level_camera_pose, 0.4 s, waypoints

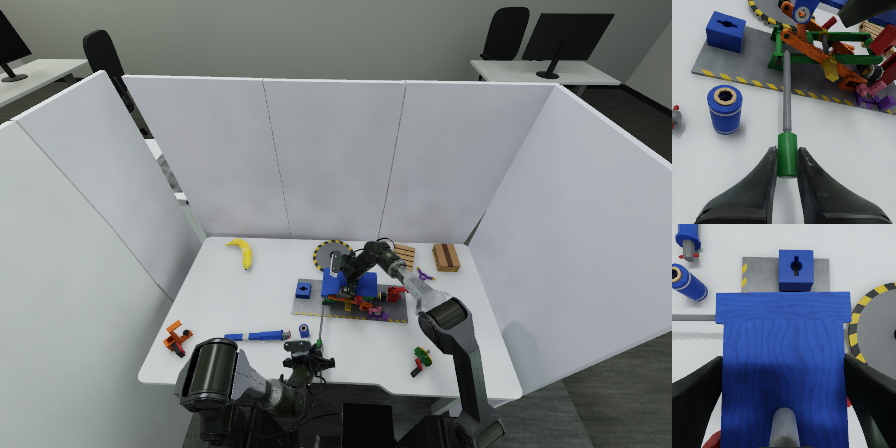R 14 814 487, -46 88 6, 6 -3 100, 91. L -58 867 291, 24 61 75, 96 -29 -8, 16. Camera 944, 0 73 68, 100 0 0
R504703372454588506506497600091 L486717323524561575596471492016

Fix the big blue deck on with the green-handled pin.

R494710377454589504508500600079 L486717323524561575596472492000
